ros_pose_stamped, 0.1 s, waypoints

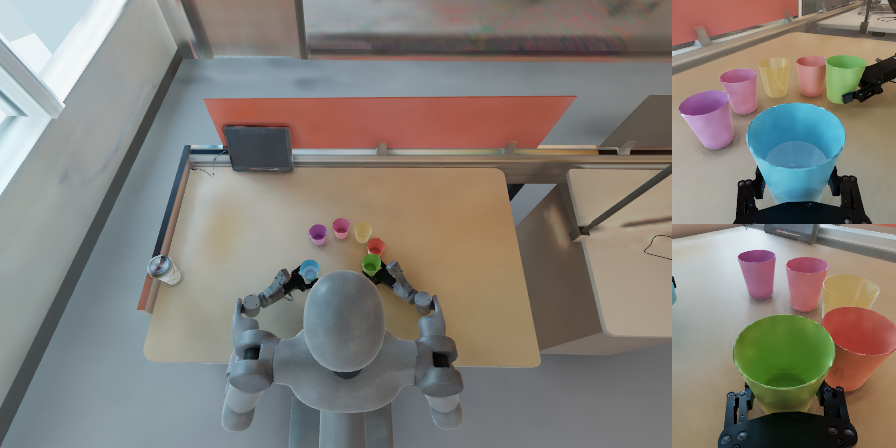R 414 -107 44, 64 71 -29, 75 -66 1, 60. L 370 139 72, 59 -78 -22, -80 -60 0, 61. Camera -105 16 1366, 48 2 -88, 3 -100 0
right_pose: {position: {x: 0.4136, y: -0.1073, z: 0.0441}, orientation: {x: -0.730, y: -0.334, z: -0.545, w: 0.239}}
right_gripper: {position: 0.0605}
left_pose: {position: {x: 0.3704, y: 0.1389, z: 0.0718}, orientation: {x: 0.701, y: -0.348, z: 0.558, w: 0.277}}
left_gripper: {position: 0.0608}

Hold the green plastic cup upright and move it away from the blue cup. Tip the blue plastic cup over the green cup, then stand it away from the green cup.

right_pose: {position: {x: 0.4127, y: -0.1099, z: 0.0309}, orientation: {x: -0.736, y: -0.322, z: -0.547, w: 0.236}}
right_gripper: {position: 0.0199}
left_pose: {position: {x: 0.3598, y: 0.1419, z: 0.0425}, orientation: {x: 0.697, y: -0.356, z: 0.553, w: 0.285}}
left_gripper: {position: 0.0190}
